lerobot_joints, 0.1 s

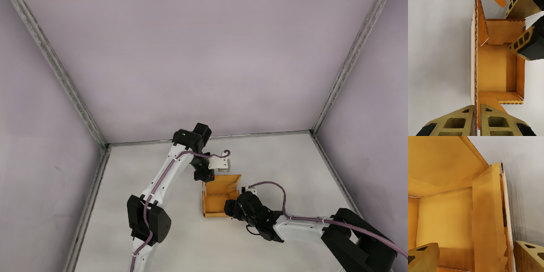R joints 40 99 42 11 10 47, 332 -64 44, 64 31 -71, -5 -90 -44, 59. L joints -28 135 142 -87 19 62, 398 28 173, -2 -37 -93, -100 3 1, 1. Camera -41 63 884, 68 -2 -73, -7 -100 -3
{"right_j1.pos": 40.1, "right_j2.pos": 98.6, "right_j3.pos": 41.7, "right_j4.pos": 11.4, "right_j5.pos": 9.9, "right_j6.pos": 47.5, "right_grip.pos": 64, "left_j1.pos": -28.2, "left_j2.pos": 135.0, "left_j3.pos": 142.2, "left_j4.pos": -87.3, "left_j5.pos": 19.0, "left_j6.pos": 61.8, "left_grip.pos": 1}

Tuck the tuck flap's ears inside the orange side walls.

{"right_j1.pos": 41.1, "right_j2.pos": 100.4, "right_j3.pos": 45.2, "right_j4.pos": 6.7, "right_j5.pos": 13.4, "right_j6.pos": 45.1, "right_grip.pos": 55, "left_j1.pos": -28.2, "left_j2.pos": 135.0, "left_j3.pos": 142.2, "left_j4.pos": -87.3, "left_j5.pos": 19.0, "left_j6.pos": 61.8, "left_grip.pos": 0}
